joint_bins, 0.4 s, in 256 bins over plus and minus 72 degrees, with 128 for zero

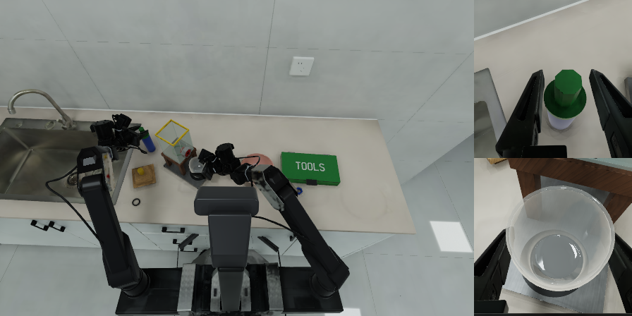R joints 42 146 -104 -16 22 -22, 422 147 73, 29 86 -43, 95 -31 3, 70. L joints 17 124 -81 -22 -42 18, 555 389 150, 80 -42 -42, -46 -89 0, 40. Camera -95 -14 981, 52 -1 -85, 0 -100 1

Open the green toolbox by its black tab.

128 128 128 128 128 128 231 128 128 128 128 128 128 99
